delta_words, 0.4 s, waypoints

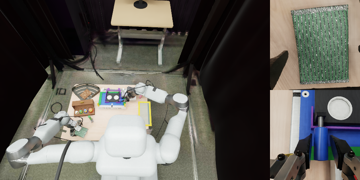R -98 1264 628, -53 85 8, 1 -9 100, 30. L -480 1342 352, 11 99 -4, -35 0 -94, 99. Camera 1366, 2 86 51, 100 -2 0

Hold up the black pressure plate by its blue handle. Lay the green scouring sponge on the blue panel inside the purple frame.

R down 1 tipaway 0 close 21 L left 2 down 17 tipleft 1 close 20
